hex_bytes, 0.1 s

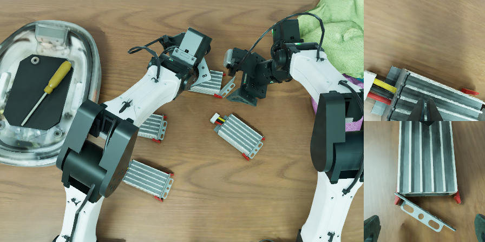R 143 868 413, -62 77 13, 20 0 98, 84. L 37 856 436, 20 86 47, 91 -34 23, 3. Camera 906, 1 94 33, 100 -1 0

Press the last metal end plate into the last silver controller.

80080080080080080011D7FF804800800800800F5A
